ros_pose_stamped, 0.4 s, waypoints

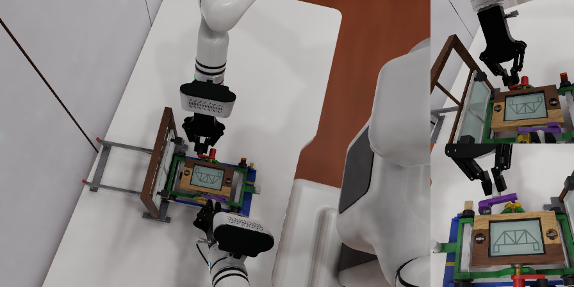R 354 -54 86, -3 46 -89, 100 8 1, 13. L 287 75 112, 35 -67 -65, -92 -12 -36, 11. Camera 227 260 949, 11 -36 -93, -96 -29 0
right_pose: {position: {x: 0.3536, y: -0.0543, z: 0.0862}, orientation: {x: -0.656, y: -0.716, z: -0.164, w: 0.172}}
right_gripper: {position: 0.0129}
left_pose: {position: {x: 0.2871, y: 0.0746, z: 0.1119}, orientation: {x: 0.633, y: -0.652, z: 0.398, w: 0.122}}
left_gripper: {position: 0.0110}

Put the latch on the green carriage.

right_pose: {position: {x: 0.3536, y: -0.0535, z: 0.0862}, orientation: {x: -0.656, y: -0.716, z: -0.165, w: 0.172}}
right_gripper: {position: 0.0111}
left_pose: {position: {x: 0.2892, y: 0.0765, z: 0.1119}, orientation: {x: 0.635, y: -0.651, z: 0.398, w: 0.120}}
left_gripper: {position: 0.0000}
